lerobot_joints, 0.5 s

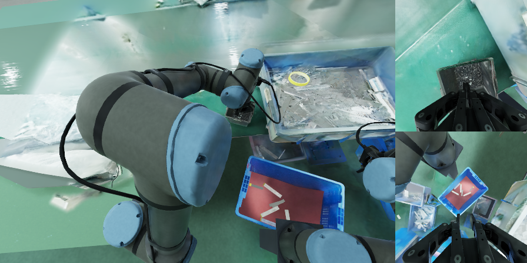R joints -92 -54 -137 -80 89 -126, 229 -426 168, -1 1 -100, 83 55 0, 29. L joints -110 -115 -103 -54 91 4, 504 -39 44, 0 0 -100, -41 -91 0, 3. Camera 27 32 775, 44 12 -89, 13 -99 -7
{"right_j1.pos": -92.0, "right_j2.pos": -53.8, "right_j3.pos": -136.7, "right_j4.pos": -79.5, "right_j5.pos": 88.7, "right_j6.pos": -125.9, "right_grip.pos": 33, "left_j1.pos": -109.6, "left_j2.pos": -114.5, "left_j3.pos": -103.0, "left_j4.pos": -54.1, "left_j5.pos": 91.2, "left_j6.pos": 4.4, "left_grip.pos": 4}

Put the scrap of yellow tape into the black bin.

{"right_j1.pos": -92.0, "right_j2.pos": -53.8, "right_j3.pos": -136.7, "right_j4.pos": -79.5, "right_j5.pos": 88.7, "right_j6.pos": -125.9, "right_grip.pos": 32, "left_j1.pos": -109.7, "left_j2.pos": -114.0, "left_j3.pos": -102.6, "left_j4.pos": -55.0, "left_j5.pos": 91.2, "left_j6.pos": 4.4, "left_grip.pos": 20}
